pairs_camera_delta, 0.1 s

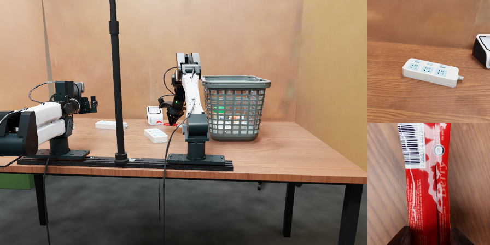R -57 3 1496, -25 88 39, 43 -26 86, 28. L -430 -78 1252, 7 -13 99, 99 -6 -8, 97. Camera 381, 0 -97 -22

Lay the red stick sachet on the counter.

R: position x=+1 y=+13 z=+0 rotation rx=-1.3 ry=-0.7 rz=+0.8 grip=-3 | L: position x=+0 y=+0 z=+0 rotation rx=+0.1 ry=+0.0 rz=+0.0
